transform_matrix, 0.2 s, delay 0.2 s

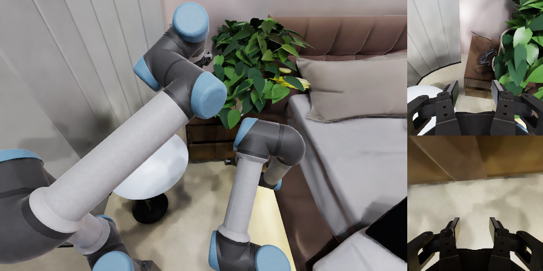R 624 -237 113, 42 24 -87, 5 -97 -24, 42. L 538 -8 843, 69 3 -73, 15 -98 11, 46. Camera -105 -23 1187, 68 -3 -73, -4 -100 0
right matrix: 0.904 0.047 0.424 0.624 -0.062 -0.969 0.239 -0.237 0.422 -0.243 -0.873 0.113; gripper: 0.042
left matrix: 0.709 0.154 0.688 0.538 0.184 -0.983 0.030 -0.008 0.681 0.105 -0.725 0.843; gripper: 0.046

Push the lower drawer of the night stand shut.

right matrix: 0.697 0.049 0.716 0.682 -0.033 -0.994 0.099 -0.239 0.717 -0.093 -0.691 0.103
left matrix: 0.709 0.154 0.688 0.538 0.184 -0.982 0.030 -0.008 0.680 0.105 -0.725 0.843
